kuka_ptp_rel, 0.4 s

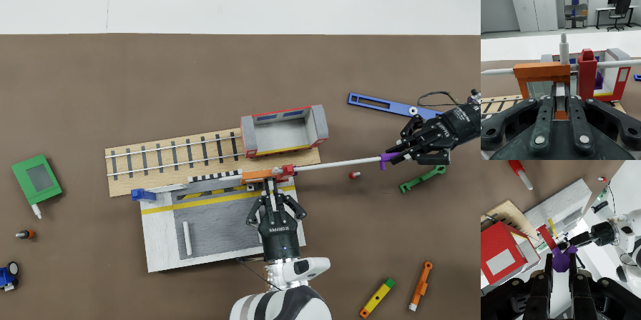R joints 117 -68 -103 -87 -2 89 115, 573 -328 169, -39 82 -43, -84 -12 54, 18. L joints -32 23 -35 -117 105 107 -130, 512 -61 138, 96 12 -25, 10 -99 -7, 13. Camera 454 15 873, 15 -1 -99, 0 -100 1

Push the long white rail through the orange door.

R: PTP_REL {A1 2.63, A2 -0.35, A3 -0.74, A4 3.55, A5 -0.12, A6 -2.34, A7 -0.74}
R: GRIP(0.3)
L: PTP_REL {A1 0.05, A2 0.00, A3 0.00, A4 0.00, A5 0.00, A6 0.00, A7 -0.01}
L: GRIP(0.2)
